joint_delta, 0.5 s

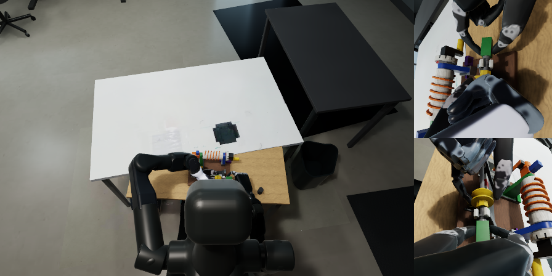R joints -1 0 7 -27 -56 6 28, 397 -88 82, 37 74 -57, 86 -4 51, 16, tips -22 108 163, -23 145 179, -27 98 112, -47 103 114, -64 103 107. L joints -90 30 -107 6 134 6 51, 401 -33 84, 61 -54 -59, -71 -4 -70, 34, tips 48 107 158, 50 165 163, 42 111 103, 62 113 95, 77 117 89. Camera -90 27 1272, 52 -1 -85, -1 -100 0

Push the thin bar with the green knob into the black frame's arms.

R501519514497469506499484t500500500i500499500m500500500 L503501500500504506501466t500499500i500500500
